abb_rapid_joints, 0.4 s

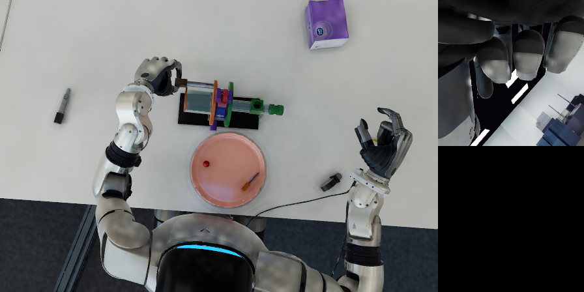R joints 22 -62 -16 -21 24 5 -27, 302 -279 269, 80 56 -20, -57 63 -53, 28, tips -12 -77 125, -13 -118 124, -1 -82 78, 13 -84 74, 29 -88 66. L joints -29 31 -13 -9 48 35 -60, 358 113 136, 4 -65 -76, 100 7 -1, 15, tips 22 77 131, 19 104 130, 20 80 83, 32 82 74, 44 86 63. Camera 132 -11 899, 12 2 -99, 13 -99 0
T_ROB_R: MoveAbsJ [22.4,-62.4,-15.9,-20.9,24.3,5.1,-27.0], vmax, fine, tool0;
T_ROB_R: g_MoveTo 28.1;
T_ROB_R: Set_thumb [-12.3,-77.1,124.7];
T_ROB_R: Set_index [-13.1,-117.6,124.0];
T_ROB_R: Set_middle [-1.3,-82.3,77.8];
T_ROB_R: Set_ring [13.1,-84.4,73.6];
T_ROB_R: Set_little [28.5,-88.4,66.3];
T_ROB_L: MoveAbsJ [-29.0,31.1,-13.5,-9.2,47.8,34.9,-59.8], vmax, fine, tool0;
T_ROB_L: g_MoveTo 14.6;
T_ROB_L: Set_thumb [22.0,77.1,130.7];
T_ROB_L: Set_index [19.4,104.1,129.7];
T_ROB_L: Set_middle [19.5,80.1,82.6];
T_ROB_L: Set_ring [32.1,82.4,74.2];
T_ROB_L: Set_little [44.3,85.8,63.2];

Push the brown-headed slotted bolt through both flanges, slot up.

T_ROB_R: g_MoveTo 31.0;
T_ROB_R: Set_thumb [-12.2,-77.3,124.6];
T_ROB_R: Set_index [-13.0,-117.3,123.9];
T_ROB_R: Set_ring [13.1,-84.4,73.4];
T_ROB_L: MoveAbsJ [-29.5,29.6,-15.4,-10.0,49.7,36.8,-59.9], vmax, fine, tool0;
T_ROB_L: g_MoveTo 0.0;
T_ROB_L: Set_index [19.4,103.8,129.5];
T_ROB_L: Set_middle [19.5,80.1,82.5];
